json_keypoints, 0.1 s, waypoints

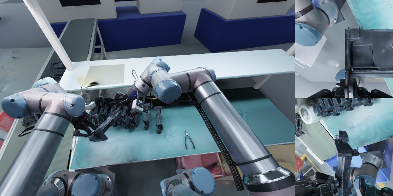R 268 117 434, -28 66 -70, -50 -72 -48, 50. L 184 217 383, -46 -58 -68, 87 -45 -20, 15. Camera -49 -9 926, 64 -3 -77, -5 -100 0
{"right": {"points": [302.0, 37.6, 517.3, 285.7, 142.1, 450.6, 251.1, 91.6, 416.7]}, "left": {"points": [239.2, 286.2, 463.7, 199.9, 208.7, 379.1, 169.1, 224.6, 386.2]}}

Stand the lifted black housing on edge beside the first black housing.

{"right": {"points": [302.3, 38.3, 517.7, 285.8, 142.7, 450.9, 251.4, 91.6, 416.7]}, "left": {"points": [239.3, 280.0, 462.6, 192.6, 206.0, 379.9, 175.2, 215.5, 383.7]}}
